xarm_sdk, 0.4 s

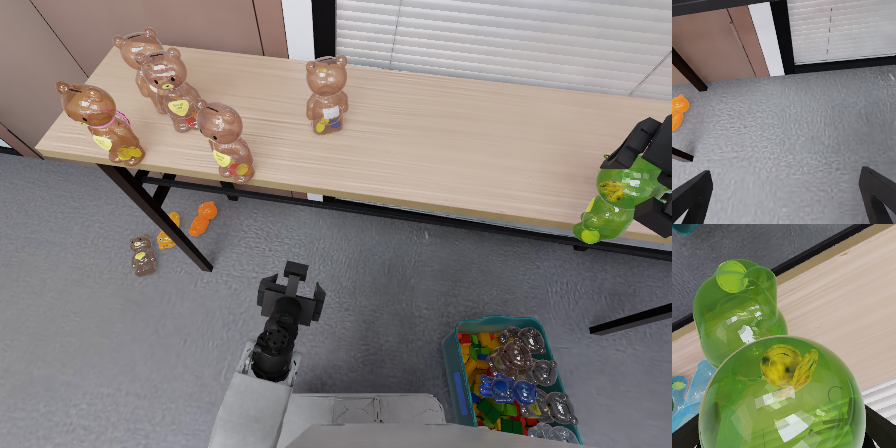R 454 -385 924, 37 -4 -93, 54 82 18, 79. L 398 144 606, 79 -8 -60, -20 -97 -13, 89. Base. Camera 159 58 1321, 48 0 -88, 0 -100 0
right.set_servo_cartesian([454.2, -385.5, 923.8, 169.2, 18.8, 142.9])
right.set_gripper_position(746)
left.set_servo_cartesian([397.6, 144.3, 605.8, -167.7, -51.8, -21.1])
left.set_gripper_position(840)
base.move(0.0, 0.0, 0.0)

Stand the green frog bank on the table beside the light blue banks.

right.set_servo_cartesian([523.3, -405.7, 898.8, 169.1, 19.0, 145.9])
right.set_gripper_position(641)
left.set_servo_cartesian([397.6, 144.3, 605.9, -167.7, -51.8, -21.1])
left.set_gripper_position(839)
